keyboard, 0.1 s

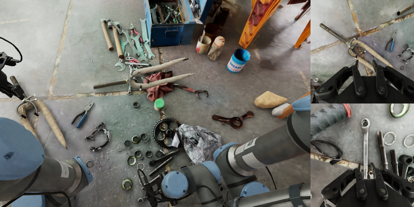R 87 904 43, 0 100 0, -36 0 93, 36. L -586 700 401, 0 100 -1, 97 -1 -23, 48. Camera 880, 3 88 47, 100 -4 0

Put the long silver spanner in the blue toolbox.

R> x36
